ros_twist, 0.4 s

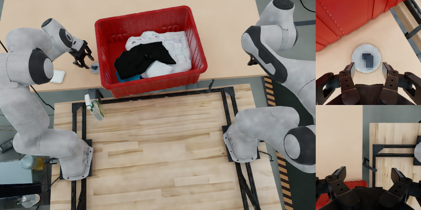R 330 -471 302, -1 -1 -100, -100 3 1, 85. L 517 371 62, -19 -34 -92, -89 46 1, 52. Camera -183 5 1217, 32 -2 -95, -10 -100 -1

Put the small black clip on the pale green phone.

right_twist: {linear: {x: 0.000, y: 0.000, z: 0.000}, angular: {x: 0.00, y: 0.00, z: 0.00}}
right_gripper: {position: 0.085}
left_twist: {linear: {x: -0.007, y: -0.010, z: -0.028}, angular: {x: 0.00, y: 0.00, z: 0.00}}
left_gripper: {position: 0.052}
